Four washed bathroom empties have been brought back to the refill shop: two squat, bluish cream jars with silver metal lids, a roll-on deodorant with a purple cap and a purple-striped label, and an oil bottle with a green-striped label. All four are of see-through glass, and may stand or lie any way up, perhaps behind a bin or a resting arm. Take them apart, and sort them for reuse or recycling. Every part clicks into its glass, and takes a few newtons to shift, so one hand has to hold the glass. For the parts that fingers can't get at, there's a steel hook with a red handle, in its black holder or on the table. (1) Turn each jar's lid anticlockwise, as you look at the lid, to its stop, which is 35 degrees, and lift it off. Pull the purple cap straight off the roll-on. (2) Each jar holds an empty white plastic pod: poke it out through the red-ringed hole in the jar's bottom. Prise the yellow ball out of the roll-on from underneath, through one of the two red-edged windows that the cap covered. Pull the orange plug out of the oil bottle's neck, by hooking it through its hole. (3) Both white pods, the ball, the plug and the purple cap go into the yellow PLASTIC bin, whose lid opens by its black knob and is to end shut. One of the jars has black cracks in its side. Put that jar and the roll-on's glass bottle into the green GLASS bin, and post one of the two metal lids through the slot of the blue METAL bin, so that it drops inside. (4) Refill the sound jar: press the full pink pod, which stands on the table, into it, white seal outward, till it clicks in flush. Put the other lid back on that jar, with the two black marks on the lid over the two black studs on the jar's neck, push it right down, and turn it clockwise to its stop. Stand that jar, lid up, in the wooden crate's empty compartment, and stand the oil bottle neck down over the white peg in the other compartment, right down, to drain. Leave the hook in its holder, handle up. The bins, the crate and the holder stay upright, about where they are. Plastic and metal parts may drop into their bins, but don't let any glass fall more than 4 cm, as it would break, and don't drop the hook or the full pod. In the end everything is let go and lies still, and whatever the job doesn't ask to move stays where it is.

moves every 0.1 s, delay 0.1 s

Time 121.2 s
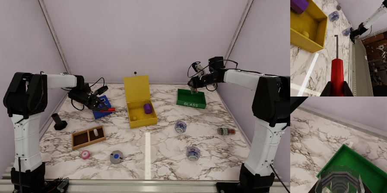C541 R576624427465568564590506542050 L455629371591532473514417446018

R528518517486516497490
R527520513486516497490
R523518512487515497490
R522520511488515497490
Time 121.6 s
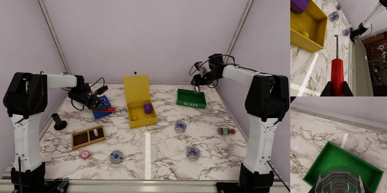C541 R585627433478576561596506528050 L455629371591532473514417446018

R519521507487514497490
R517520507488513498490
R515519506489512498490
R512517502491510498490
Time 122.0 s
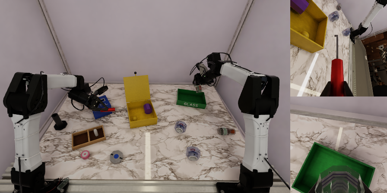C541 R588630435485581557598505519050 L455629371591532473514417446018

R509516500492509498490
R507515500493508499490
R505516502493508499490
R504517503493508499490
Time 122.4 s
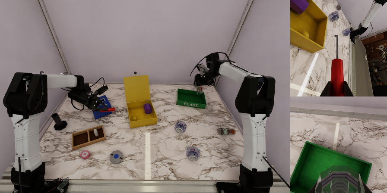C541 R590633435490584554599504512050 L455629371591532473514417446018

R503518502493508498490
R502516500494507498490
R500512499495505499490
R500508499496503499490
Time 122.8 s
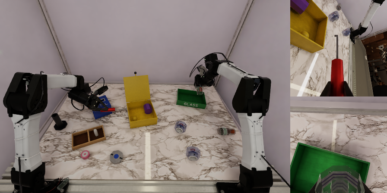C541 R592636436494586551600503506050 L455629371591532473514417446018

R499506500497502500490
R498507501498502500490
R498508500497502500490
R498508500
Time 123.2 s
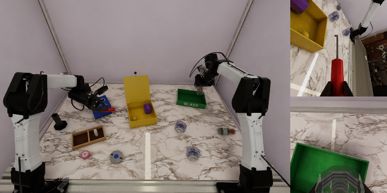C541 R593636436495587550600503505050 L455629371591532473514417446018

R498506499
R498502499
R497499499
R498498500
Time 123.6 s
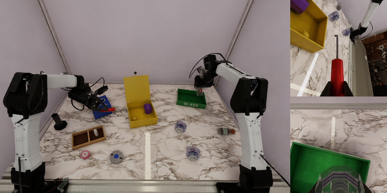C541 R592638436496588548600503504050 L455629371591532473514417446018

R499498501
R500498501
R500498501
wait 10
R500503503503500500490
R500508506505500500490
R500517505505500500490
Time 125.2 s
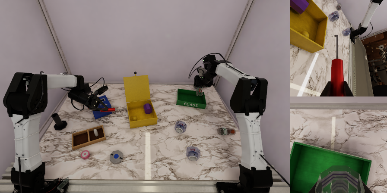C541 R592640437495587549600503504050 L455629371591532473514417446018

R500522502504500500490
R500519500503500500490
R500515501503500500490
R500508502504500500490
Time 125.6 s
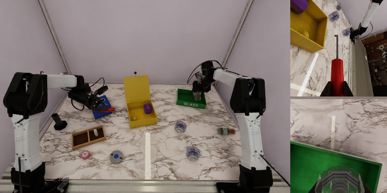C541 R592649436495588548600503504050 L455629371591532473514417446018

R500505502504500500490
R500506499502500499490
R501506498
R501503498
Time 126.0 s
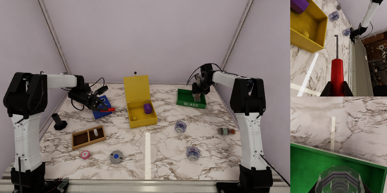C541 R592651436496587549600503504050 L455629371591532473514417446018

R500503497
R500501497
R500499497
R500499497
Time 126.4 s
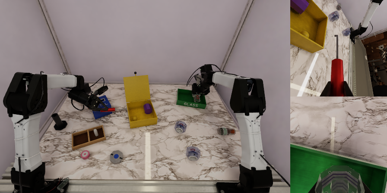C541 R592652436496587549600503504050 L455629371591532473514417446018

R500499497
R500499497500500500515
R500500497500500500515
R500500497499500500514
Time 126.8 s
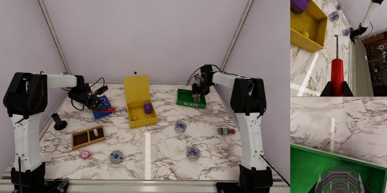C541 R592652437496586551600503504063 L455629371591532473514417446018

R500500496
R500501496
R500501496
R500492488497499500500
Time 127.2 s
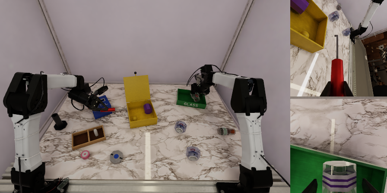C541 R592652437496586551600503504063 L455629371591532473514417446018

R501482479496499500500
R503471476497500500500
R504464477499500500500
R499467473496502501531
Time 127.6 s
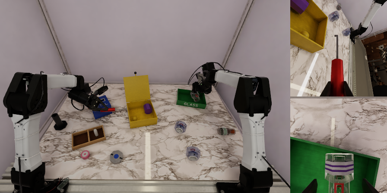C541 R592642432496585552600503504063 L455629371591532473514417446018

R495475466492504501531
R488488458487506501520
R482496452485508501500
R480501450484509502500
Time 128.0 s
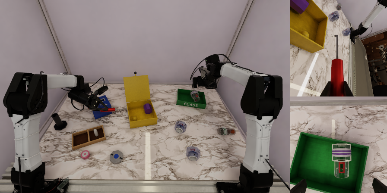C541 R588631423497587549600503501094 L455629371591532473514417446018

R480505449484510502500
R481505450485511502500
R481507451485511501500
R480508451485511501500
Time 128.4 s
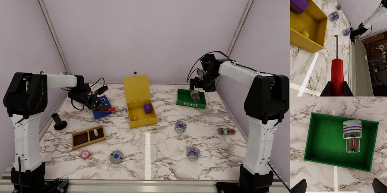C541 R580629410498592540600505494094 L455629371591532473514417446018

R479508452485511501500
R480510452485512501500
R480511452485512500500
R480512452485512500500
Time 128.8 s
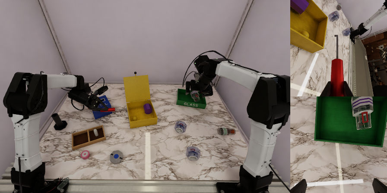C541 R571628397498595532599507487094 L455629371591532473514417446018

R480512452485512500500
R481514452485512500500
R481515452485513499500
R481515453485513499500
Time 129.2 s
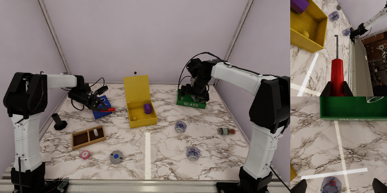C541 R562629385498597523598507479094 L455629371591532473514417446018

R481518453484513499500
R483520456484512499500
R486522460485512499500
R489520465486511500500
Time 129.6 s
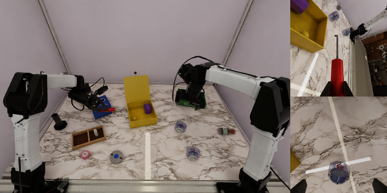C541 R556632376499599515596505472094 L455629371591532473514417446018

R494516474489509500500
R498516480490507499500
R500517483491506499500
R500519484490505499500
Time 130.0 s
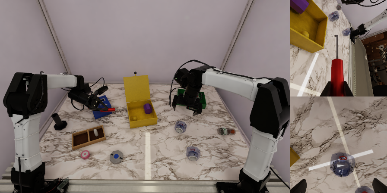C541 R553634371499599510594504466094 L455629371591532473514417446018

R499520485491505499500
R498518488492504499500
R498519488492504499500
R497520489492504499500
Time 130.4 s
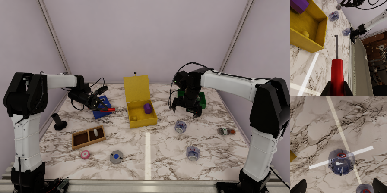C541 R552637369499600507593503463094 L455629371591532473514417446018

R498521490492504499500
R499519491492503499500
R500518493493502499500
R500517493493502498500
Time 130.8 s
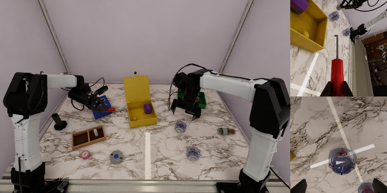C541 R552638368498600506592504462094 L455629371591532473514417446018

R501516493493502498500
R501516493493502498500
R501516493493501498500
R502515494494501498500
